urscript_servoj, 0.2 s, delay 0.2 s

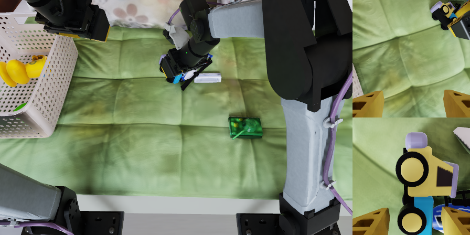R joints 24 122 88 -30 -17 -6, 434 17 43, 26 44 -86, 59 -78 -22, 44. L joints -2 85 90 -70 10 11, 335 190 243, 41 -19 -90, -28 -96 7, 51. Camera -76 1 547, 56 2 -83, 2 -100 -1
servoj([0.4168, 2.1270, 1.5320, -0.5229, -0.3046, -0.1036]) # right
rq_move(135) # right
servoj([-0.0391, 1.4873, 1.5731, -1.2250, 0.1690, 0.1948]) # left
rq_move(116) # left

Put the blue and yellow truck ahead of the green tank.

servoj([0.4198, 2.1269, 1.5302, -0.5148, -0.2964, -0.0825]) # right
rq_move(167) # right
rq_move(118) # left
